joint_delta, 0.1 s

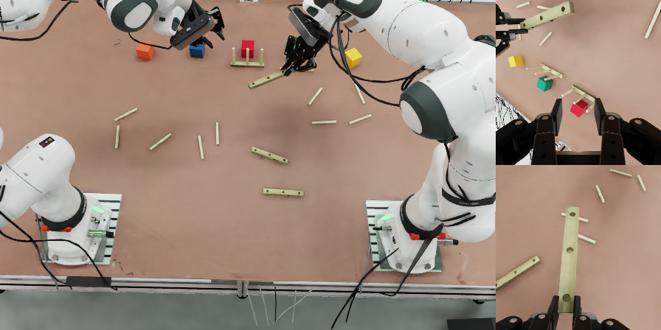R joints 88 20 -65 -116 60 107 -123, 426 -123 236, -30 55 -78, 88 48 0, 17. L joints 54 32 -99 -125 27 144 103, 459 95 326, 16 -47 -87, -29 82 -49, 40. Camera -315 0 1169, 40 -1 -91, 2 -100 2

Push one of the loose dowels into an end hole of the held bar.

R506498498509494500509483 L500500500500500500500501
